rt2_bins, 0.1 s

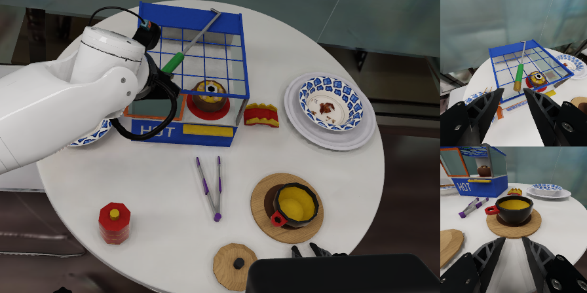R 252 -236 23, 90 8 -43, 9 -100 0, 30. L 534 81 245, 69 -30 -66, -41 -91 -2, 35. Camera 5 141 856, 50 -23 -83, -13 -97 19

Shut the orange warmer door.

0 128 128 128 128 128 128 146 119 135 123 127 126 136 123
